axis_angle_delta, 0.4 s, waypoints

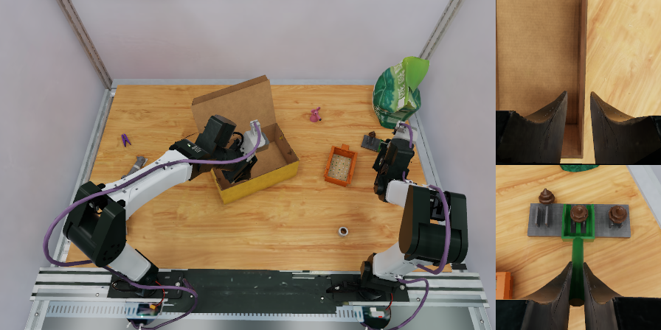R 386 -408 62, 82 -33 -46, -37 -93 0, 13. L 287 31 133, 27 -65 -71, -90 -42 5, 23. Camera -162 10 956, 50 2 -87, 1 -100 -1

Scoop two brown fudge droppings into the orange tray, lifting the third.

right position: -0.2 0.0 1.0; rotation: 0.29 0.75 0.60 0.5; gripper: 0.0
left position: 0.0 0.0 0.0; gripper: 2.4
